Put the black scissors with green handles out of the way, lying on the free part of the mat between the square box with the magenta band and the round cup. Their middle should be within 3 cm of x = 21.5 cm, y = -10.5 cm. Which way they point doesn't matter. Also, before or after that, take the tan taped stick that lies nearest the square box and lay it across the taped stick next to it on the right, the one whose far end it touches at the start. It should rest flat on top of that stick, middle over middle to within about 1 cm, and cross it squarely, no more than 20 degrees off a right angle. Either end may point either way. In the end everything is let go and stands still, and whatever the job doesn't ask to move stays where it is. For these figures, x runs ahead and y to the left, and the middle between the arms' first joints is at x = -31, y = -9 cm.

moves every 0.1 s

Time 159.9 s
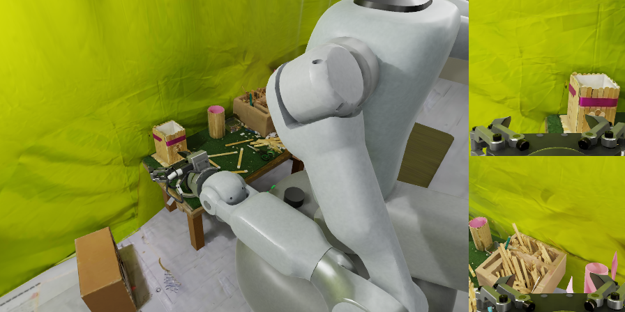C539 R579609526423559524529499596097e684575432 L446647422438529573576501565097e555623302

L510500509494501495489
L519499518488501490489
L524487526488502490481e468518509
L524486527489502490487e383500472
L525491527488503490481
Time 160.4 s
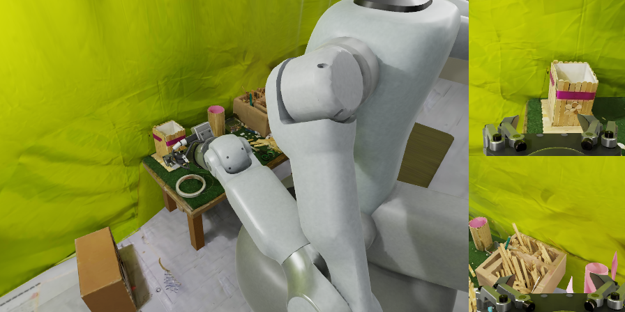C539 R579609526423559524529499596097e684575432 L454646431445550567577497564075e535626303

L529502524482504489487e315472500
L533510521478504487485e330471536
L533514517474504487490e358475562
L531516515473504487490e390482579
L529517517473504488494e407477588
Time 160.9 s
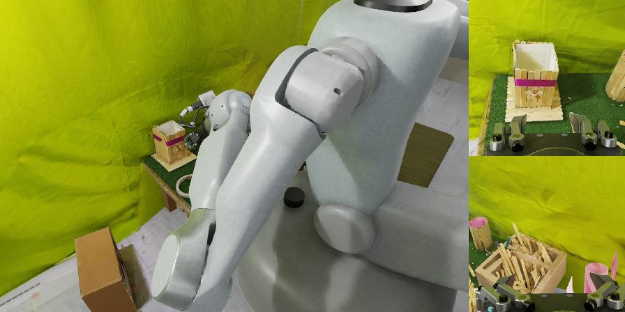C539 R579609526423559524529499596097e684575432 L468649442462575554578495562056e481619317

L525514519477503490492e399443586
L519510518482502492495e413429574
L507510510486501496500e441437555
L498505506493500500500
L504506505495500498495
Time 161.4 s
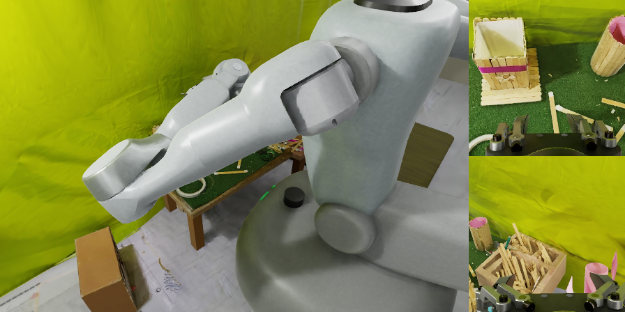C539 R579609526423559524529499596097e684575432 L476654449473589537580500560050e452599345

L507505506495500496495e490485520
L504503508496500497500
L503503506497500498500
L504504504496500498500e492483515
L504503504496500498500e490478516
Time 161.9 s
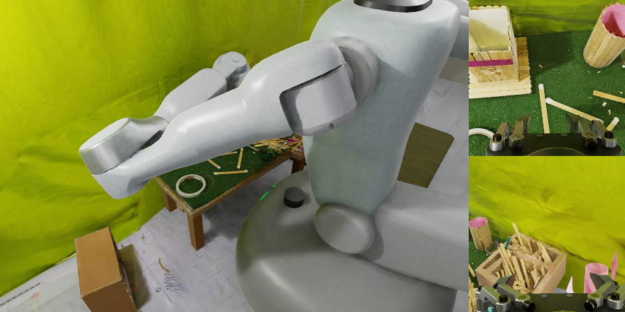C539 R579609526423559524529499596097e684575432 L480655452478593530580500560047e449593353

L502502506497500499500
L504504505497500498500
L502502502e495487507
Le495487503
L497499500
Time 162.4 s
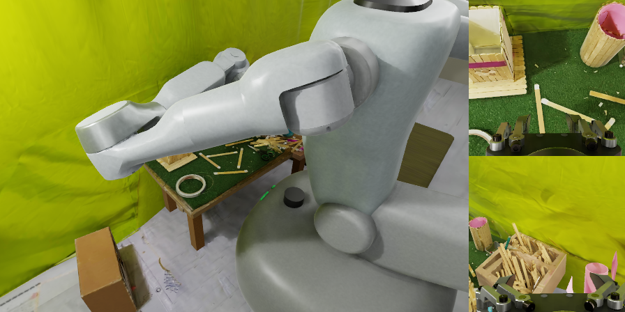C539 R579609526423559524529499596097e684575432 L481656454480594528580500560047e446588358

hold
hold
hold
L496515500500496500476
L492526501500493500476
L494530499499492499483e500499504
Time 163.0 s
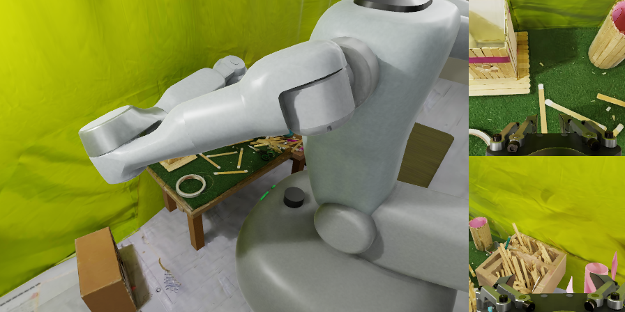C539 R579609526423559524529499596097e684575432 L479662454478594526576499565025e447589358

L496516500500496500495e496487507
L495512500500499501492
L497513500500499500492
L497515499499498500494e498494505
L498512500e497489507
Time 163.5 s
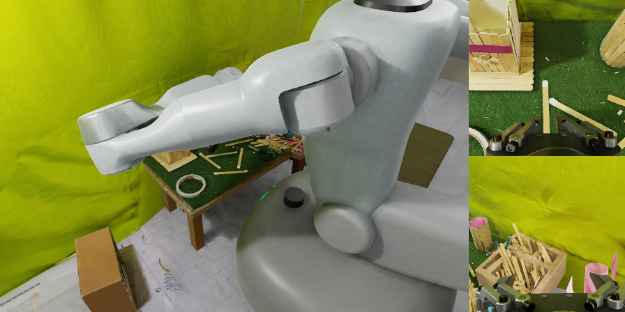C539 R579609526423559524529499596097e684575432 L477669454477594525574500568016e446586360

L497509501
L498508500
L499507500
L500508500500499500500e498492505
L500509500e497489507
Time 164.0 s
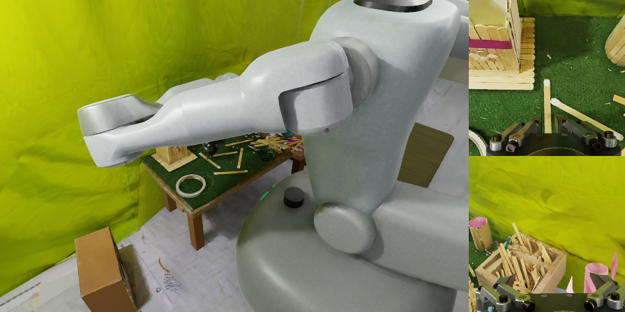C539 R579609526423559524529499596097e684575432 L477673454477594525573500568016e445584362

L498504501
hold
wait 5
L500502500
L500505501
L500506500
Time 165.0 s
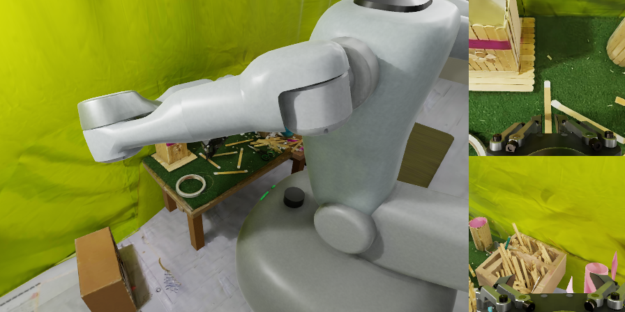C539 R579609526423559524529499596097e684575432 L476675454477594525573500568016e445582363

L501506499
L501505499e498492505
L500505499e498490506
L498503500500500500495
L499503499500500500495
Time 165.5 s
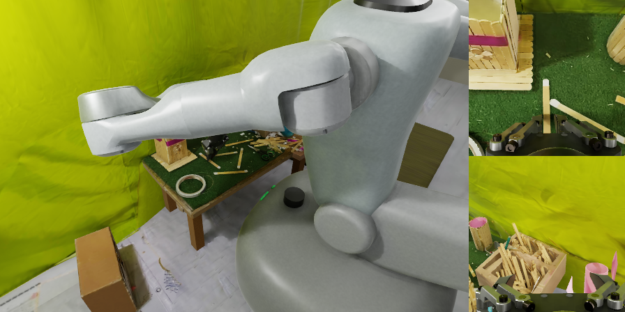C539 R579609526423559524529499596097e684575432 L477676455477594526573499568013e445580364

L499503498500499500492
L499503497499499500494
L500502497e499497502
L500502497
L500502498
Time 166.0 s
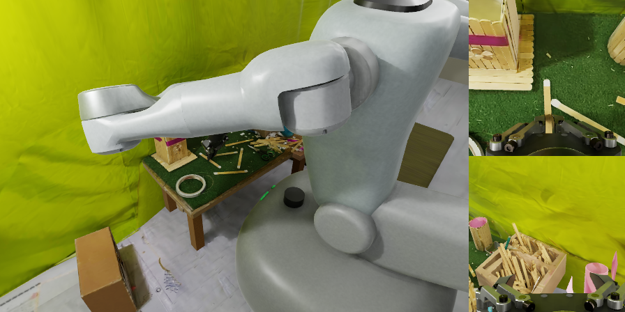C539 R579609526423559524529499596097e684575432 L477677455477594525573499568008e445580365

L500502498
L500499498
L500496498
L500490499
L500484501
L500486503e497488501
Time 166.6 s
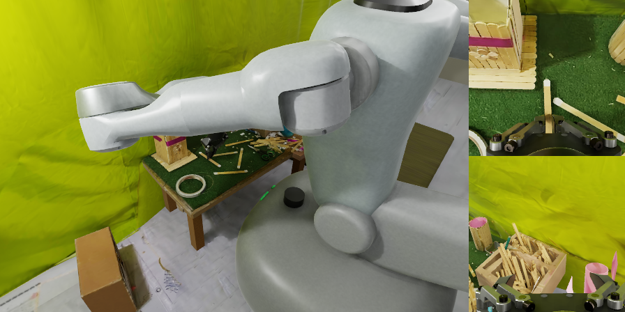C539 R579609526423559524529499596097e684575432 L476674454477594524572500569008e444578365

L500493502e498491502
L501497501
L503498502
L502497503
L501498502
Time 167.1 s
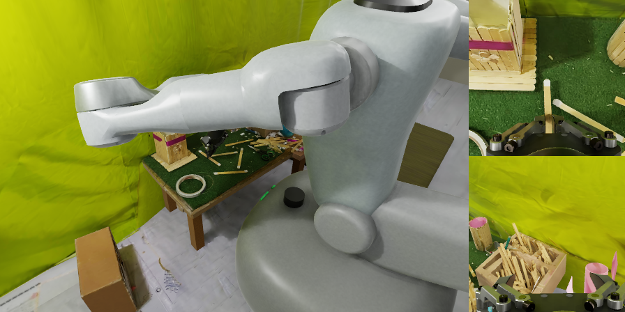C539 R579609526423559524529499596097e684575432 L476673454477594524573500569008e444576365

L501498501
hold
hold
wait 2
L505500505500507500500
L510500509500515500500
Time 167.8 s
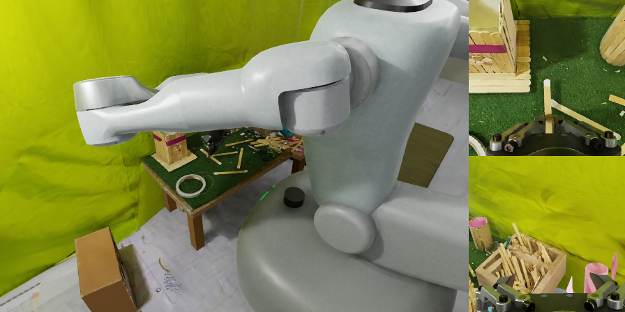C539 R579609526423559524529499596097e684575432 L478672455479594527577500563008e444575365

L512501509500518500500
L511502508500517500500
L511502509500516501500
L511502509500516501500
L507502505500510500500
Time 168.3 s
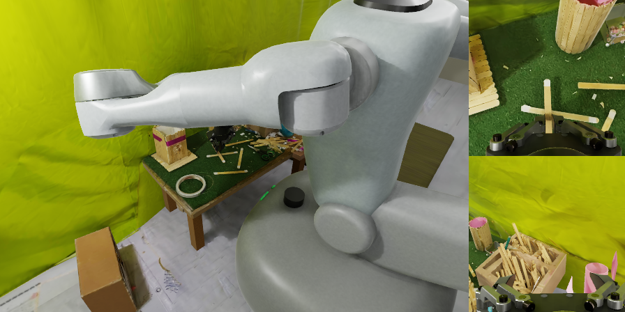C539 R579609526423559524529499596097e684575432 L484672460487594532592499538008e443573367

L504502504499509500500
L506502505499511500500
L505501506500510501500
L502502502500505500500
L502505501500503500500e500489508
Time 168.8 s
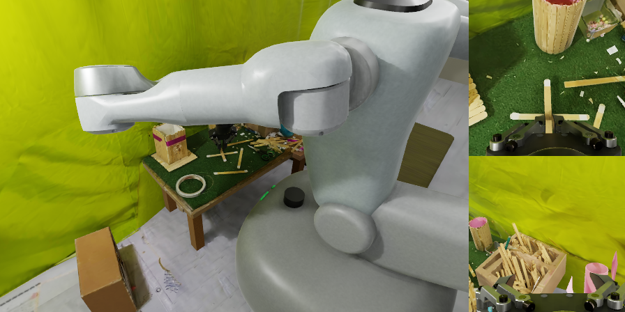C539 R579609526423559524529499596097e684575432 L487673463492594534597499525008e443571368

L500507501499503500500e500487510
L500508501499503501500
L499507501
L501505500
L501504499e500491507
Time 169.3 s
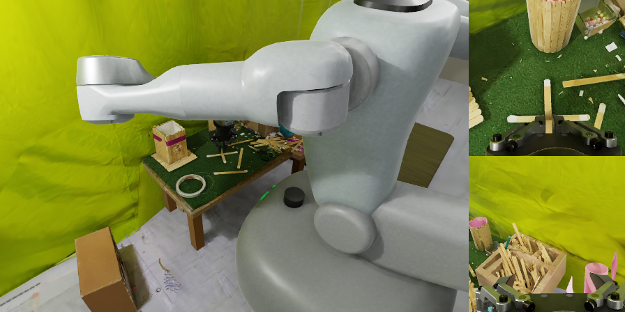C539 R579609526423559524529499596097e684575432 L487675463493594534597500522008e443568371

L500503499500501500507e500490506
L499501499500501501507
L499501499500500500505
hold
hold
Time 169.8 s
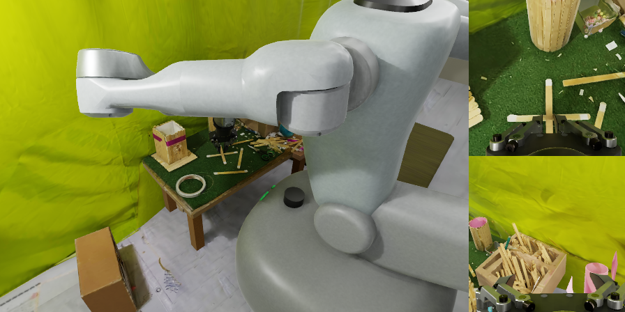C539 R579609526423559524529499596097e684575432 L487675463493594534598500522013e443566372

hold
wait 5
L499494500
L500488500
L514478502499493500512
L529471504497486499512e507495526
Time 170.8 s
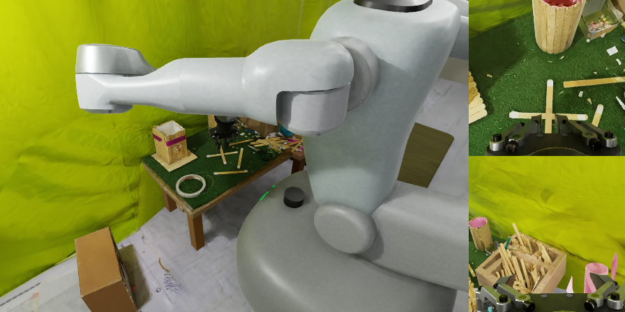C539 R579609526423559524529499596097e684575432 L490670463490595531595500530020e444565375

L538477506498485498511
L531487505498484498505
L532496502497483498505
L534497505497482498500
L533500504497483498506
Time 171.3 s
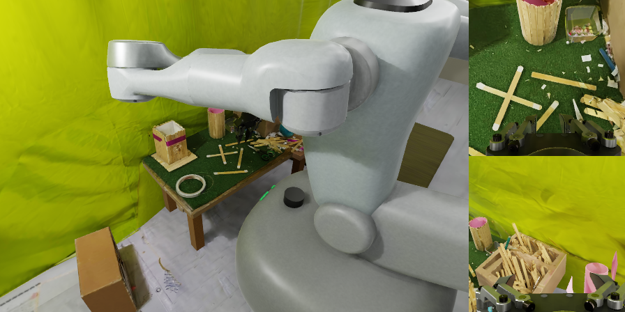C539 R579609526423559524529499596097e684575432 L507665465485596523582499558030e451569391

L529501504497483498500
L517502502498490498500
L513505502499494499500
L512508501499494500500
L516509501499495499500
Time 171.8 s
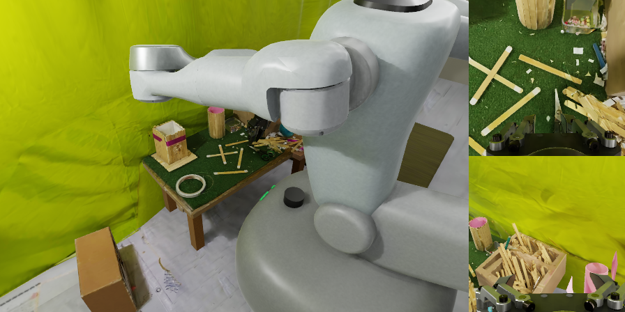C539 R579609526423559524529499596097e684575432 L516667466484597518571499570033e457574400

L511508500499496499500
L508506500499497500500
L507505500499497500500
L506505499
L506505499499497500500
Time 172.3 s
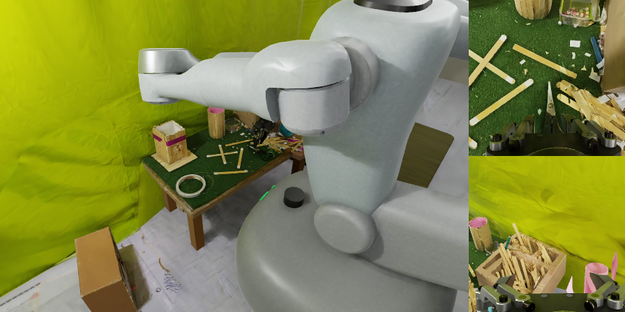C539 R579609526423559524529499596097e684575432 L520670466483597516567499574033e460577404

L507505499
L506504500499498500500
L502502499
hold
hold
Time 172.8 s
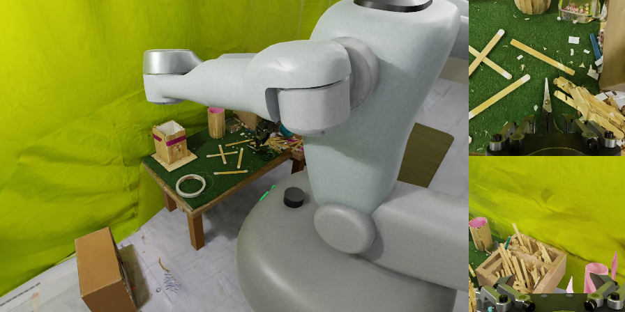C539 R579609526423559524529499596097e684575432 L521671466483597515566500575033e462578405

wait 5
L501506500
L502511499
L501513499
L501511500
L500508501
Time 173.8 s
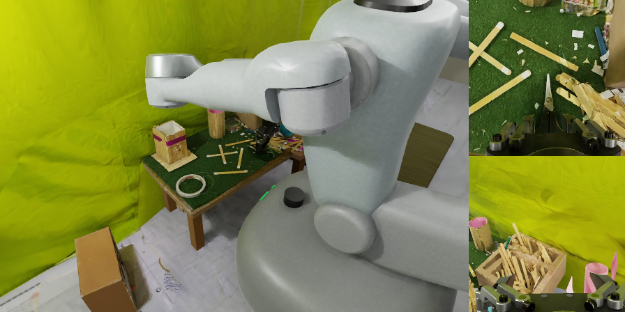C539 R579609526423559524529499596097e684575432 L521675466483597515565500576033e463580405

L500506501
L500503501500500500492
L501501501500500500492
L501500500500500500484
L500500500500500500484
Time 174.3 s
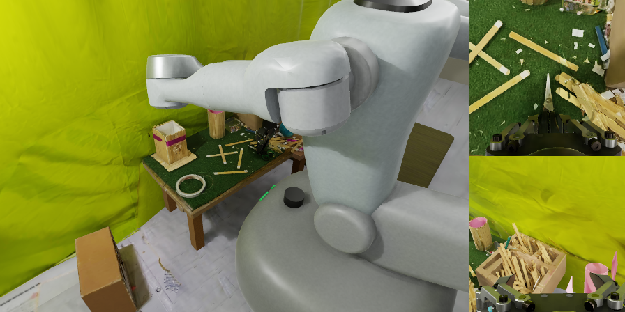C539 R579609526423559524529499596097e684575432 L521676466483597515565500576023e463581405

L500500500500500500485
L500500500500500500486
L500500500500500500492
L500500500500500500492
L500496500500500500492
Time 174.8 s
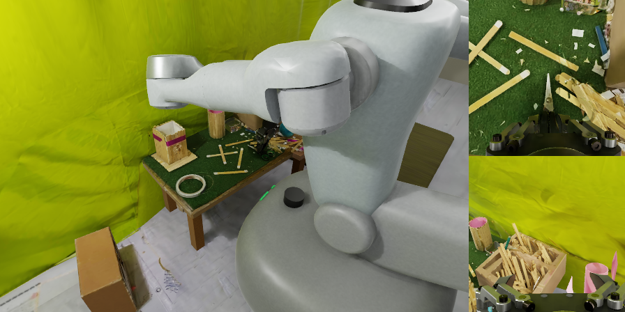C539 R579609526423559524529499596097e684575432 L522676466483597514565500576022e463580405

L500492500
L500482501
L500475501
L500482502
L500493501
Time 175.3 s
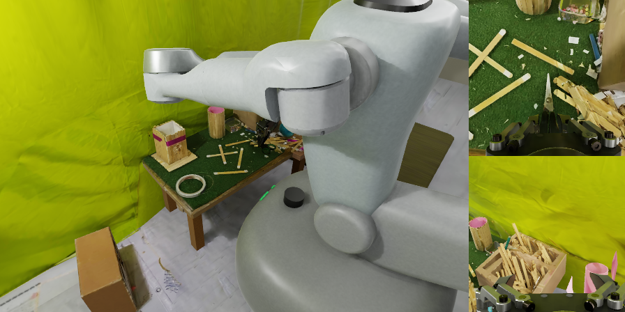C539 R579609526423559524529499596097e684575432 L522669466483597515565500576022e462577406

hold
hold
L485499499500501500490
L470499498
L461499499501501500490
L464498499501502500490
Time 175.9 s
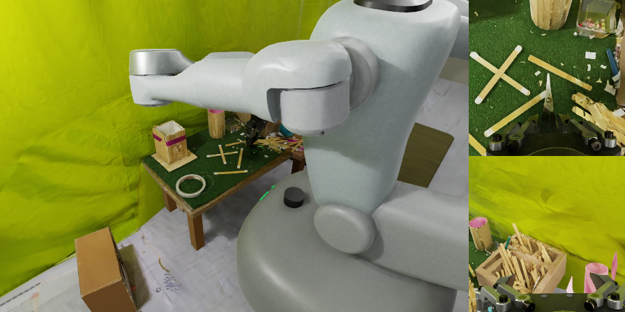C539 R579609526423559524529499596097e684575432 L510669465483597515566500575022e456575398

L464498498500502500490
L463499499500502500490
L462500500500502500490
L461500502501502500490
L461499503
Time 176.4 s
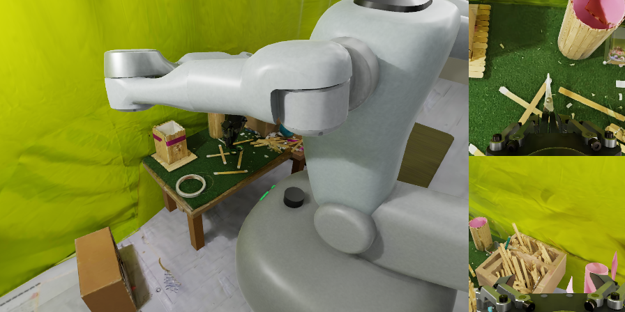C539 R579609526423559524529499596097e684575432 L492669465485598516570499572022e449571387

L462500506500504501490
L463501509500508501490e494499484
L469501509500506500490e495502487
L472502513500508500490
L475502519501511500490
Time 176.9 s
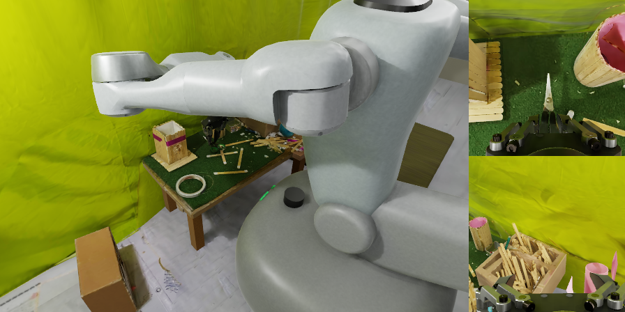C539 R579609526423559524529499596097e684575432 L477670470487598518580500560022e446570381

L476502516501509500490
L479504513500507500490
L483505512500507501490
L486504511500506501490
L490503509500505500490
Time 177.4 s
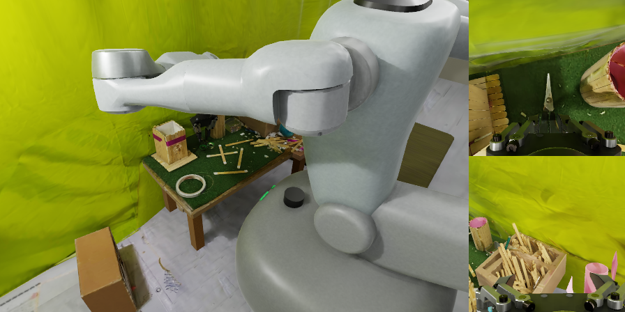C539 R579609526423559524529499596097e684575432 L469672476489597520587500549022e447569382

L491502507500503500490
L494504504e501488507
L497506502e501486508
L497506501
L498507500
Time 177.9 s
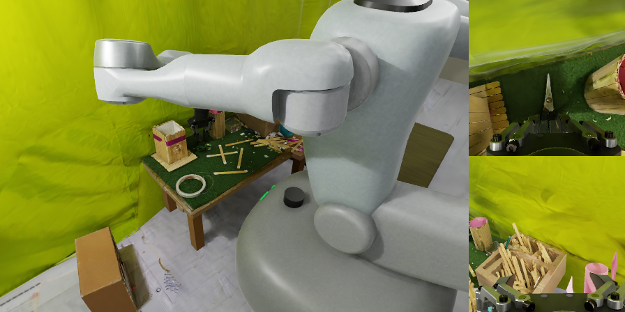C539 R579609526423559524529499596097e684575432 L467674477490598520588500547022e447566384

L499507501
L500506501e501494505
L500502501e501492504
L498499501
hold
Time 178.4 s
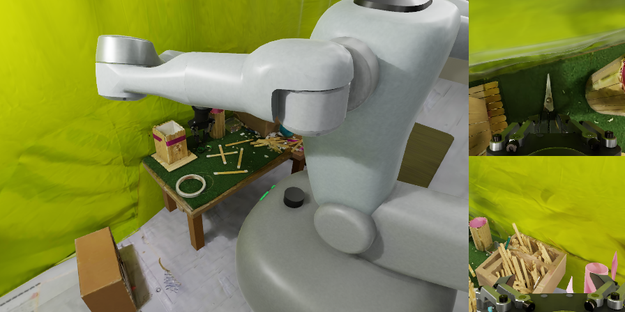C539 R579609526423559524529499596097e684575432 L467676477490598520588500547022e447564385

hold
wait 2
L499499501500500500514
L499499501500500500509
L500500500500500500506
hold
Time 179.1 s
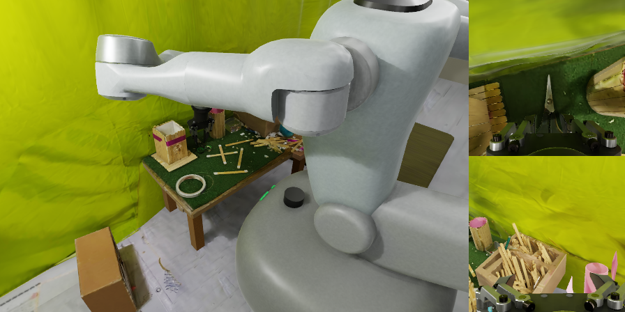C539 R579609526423559524529499596097e684575432 L467676478489597520588500548031e447563385

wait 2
L503480496
L505459491
L509449487
L515453480
L519457474
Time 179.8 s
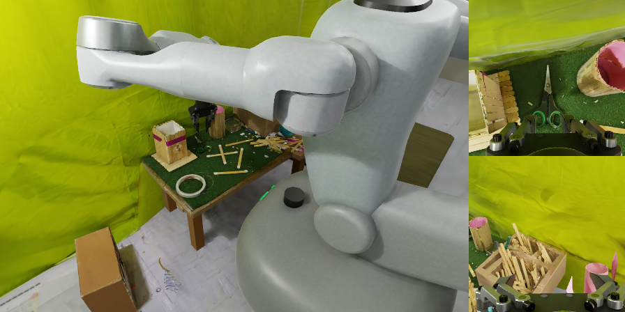C539 R579609526423559524529499596097e684575432 L470659471490598519588500548031e445555379

L518456475
L511473486
L505491496e498501494
Le499506498
hold
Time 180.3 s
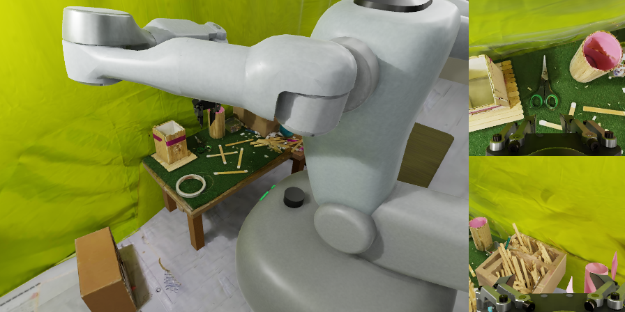C539 R579609526423559524529499596097e684575432 L475648465490598520588500548031e443550373

hold
hold
hold
hold
hold
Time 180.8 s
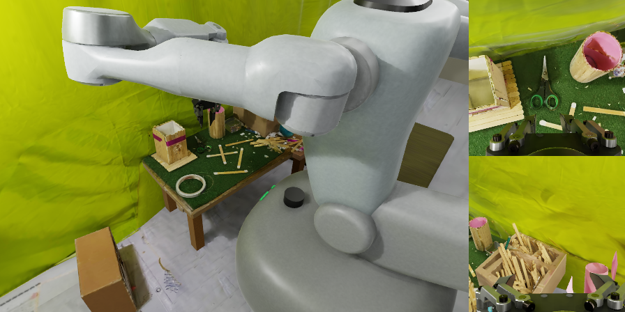C539 R579609526423559524529499596097e684575432 L475648465490597520588500548031e443550373

hold
hold
hold
hold
hold
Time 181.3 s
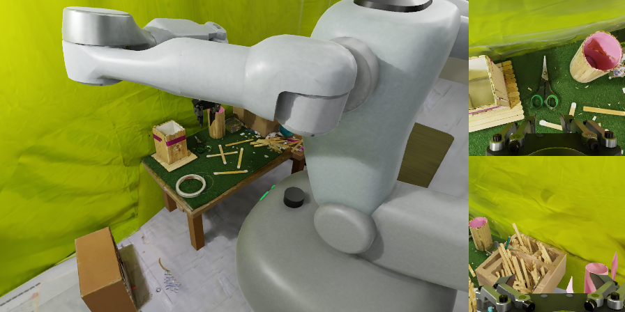C539 R579609526423559524529499596097e684575432 L475648465490598520588500548031e443550373

hold
hold
hold
hold
hold
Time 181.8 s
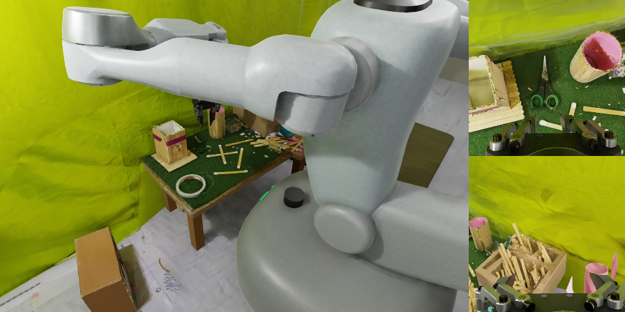C539 R579609526423559524529499596097e684575432 L475648465490598520588500548031e443550373

done
